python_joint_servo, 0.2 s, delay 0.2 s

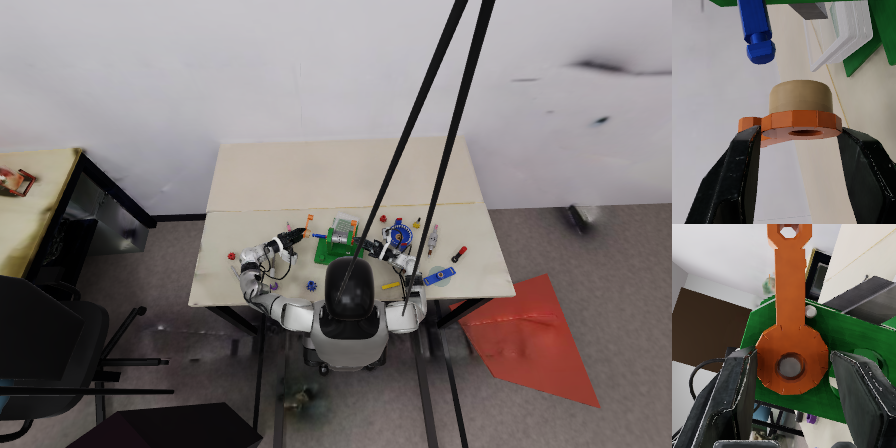R joints -24 -26 -2 7 94 59 20, 306 -31 135, 41 91 9, 32 -6 -94, 38. L joints -38 59 -18 42 60 -69 21, 345 171 116, 58 -79 -20, -9 18 -98, 37. Camera -179 24 1119, 49 2 -87, 1 -100 -1
right.servo_j([-0.422, -0.448, -0.032, 0.115, 1.644, 1.032, 0.342])
right.gripper.move(0.038)
left.servo_j([-0.656, 1.029, -0.308, 0.736, 1.049, -1.208, 0.369])
left.gripper.move(0.037)

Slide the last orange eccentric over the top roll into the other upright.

right.servo_j([-0.428, -0.439, -0.026, 0.119, 1.645, 1.031, 0.334])
right.gripper.move(0.000)
left.servo_j([-0.682, 0.975, -0.323, 0.888, 1.009, -1.344, 0.481])
left.gripper.move(0.000)
